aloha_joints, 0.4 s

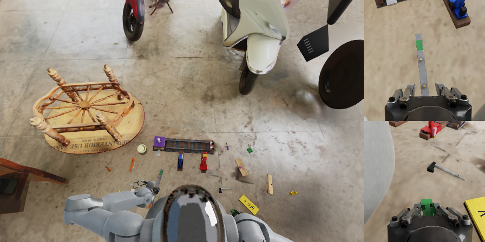R joints -98 30 -13 80 31 31 6, 105 -332 52, 59 39 -71, 56 -83 1, 21. L joints 34 -30 62 -106 -79 14 -39, 266 227 84, 33 -8 -94, -34 -94 -4, 41. Camera 46 17 1541, 47 1 -88, 0 -100 -1
[0.592, -0.522, 1.088, -1.843, -1.381, 0.249, -0.680, 0.43, -1.707, 0.532, -0.225, 1.393, 0.534, 0.539, 0.106, 0.22]

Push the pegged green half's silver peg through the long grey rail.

[0.576, -0.516, 1.135, -1.886, -1.160, 0.218, -0.697, 0.43, -1.669, 0.467, -0.175, 1.507, 0.429, 0.426, 0.016, 0.00]
